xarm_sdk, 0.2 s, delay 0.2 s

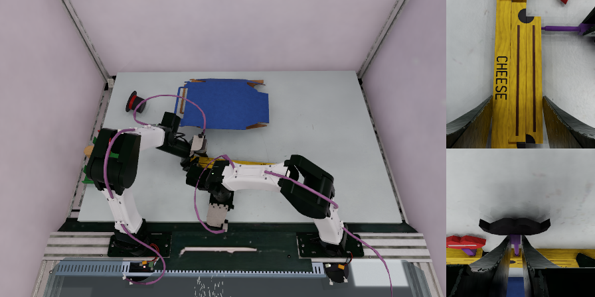R 189 29 21, 11 -4 -99, 14 99 -2, 10. L 294 107 26, -11 -84 -53, -99 13 0, 54. Camera -163 11 941, 49 3 -87, 0 -100 -3
right.set_servo_cartesian([188.8, 29.0, 20.7, -178.8, 6.3, 171.8])
right.set_gripper_position(106)
left.set_servo_cartesian([294.4, 106.6, 25.7, -179.7, -58.3, -97.8])
left.set_gripper_position(560)

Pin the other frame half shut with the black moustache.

right.set_servo_cartesian([202.9, 28.8, 21.9, -178.9, 6.6, 171.5])
right.set_gripper_position(0)
left.set_servo_cartesian([294.5, 106.5, 25.7, -179.5, -58.3, -97.9])
left.set_gripper_position(143)
